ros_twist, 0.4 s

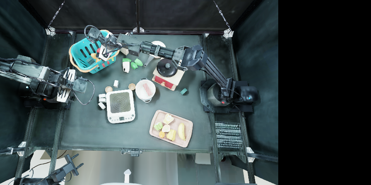R 212 211 129, 20 66 -73, -95 30 0, 59. L -32 282 151, -4 -25 -97, 99 -16 0, 63. Camera -234 -28 876, 27 2 -96, 2 -100 -1

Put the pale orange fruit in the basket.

right_twist: {linear: {x: 0.000, y: 0.000, z: 0.000}, angular: {x: 0.00, y: 0.00, z: 0.00}}
right_gripper: {position: 0.060}
left_twist: {linear: {x: 0.000, y: 0.000, z: 0.000}, angular: {x: 0.00, y: 0.00, z: 0.00}}
left_gripper: {position: 0.063}
